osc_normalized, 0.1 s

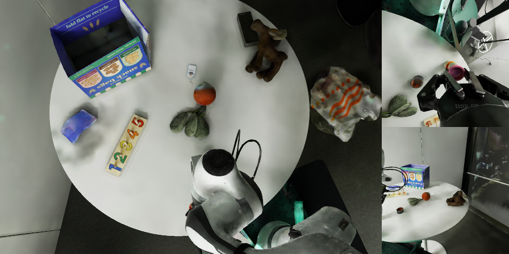R 191 215 103, -22 17 -96, -54 80 26, 51. Camera 184 243 1188, 22 -7 -97, -33 -95 0

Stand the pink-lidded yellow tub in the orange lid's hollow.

[0.005, -0.007, 0.000, -0.017, -0.020, -0.005, 0.75]
